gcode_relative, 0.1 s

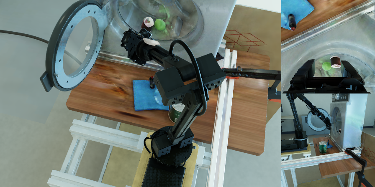R 262 152 173, 64 7 -77, 26 91 31, 49. Camera -293 1 861, 50 13 -86, 27 -96 1

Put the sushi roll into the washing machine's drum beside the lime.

G91 G1 X0.0 Y0.0 Z-0.3 A0.0 B0.0 C0.0 S49.3
